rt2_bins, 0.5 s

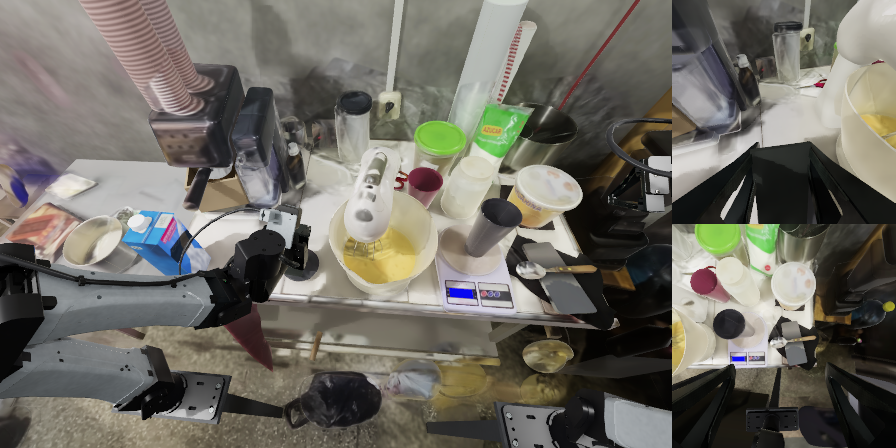R 277 -405 312, 48 0 -88, 0 -100 0, 98. L 326 150 123, 92 -17 -34, -20 -98 -4, 49. Camera -19 9 626, 58 9 -81, 9 -100 -4

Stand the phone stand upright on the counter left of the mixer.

0 128 128 128 128 128 128 0 128 128 121 128 128 128 155
